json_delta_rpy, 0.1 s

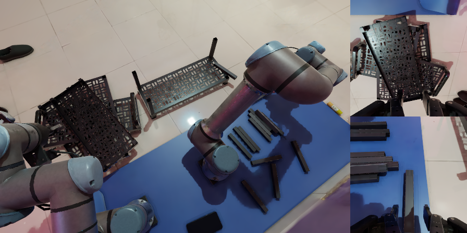R 203 -745 77, 0 50 -87, 100 -1 0, 45. L 377 290 421, 45 2 -89, 1 100 3, 36. Camera -2 24 1003, 34 -20 -92, -51 -86 0

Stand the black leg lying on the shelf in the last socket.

{"right": {"position": {"x": 8.5, "y": 3.2, "z": 2.1}, "rotation": {"roll": -1.1, "pitch": 0.3, "yaw": -3.5}}, "left": {"grip": 0.42}}
